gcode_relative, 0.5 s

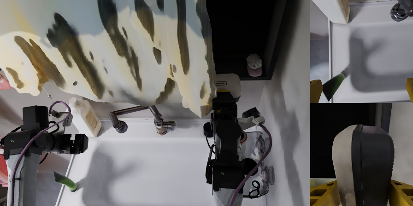R 384 -232 409, 100 3 1, 1 0 -100, 48. L 287 268 296, 48 -1 -88, -2 -100 0, 94. Camera -100 -189 1035, 59 19 -79, 11 -98 -16

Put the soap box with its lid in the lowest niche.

T1 G91 G1 X1.5 Y-3.1 Z5.7 A-0.1 B-0.2 C-0.5 S5.6
T2 G91 G1 X-1.3 Y5.0 Z0.4 A0.3 B0.0 C1.2 S94.4
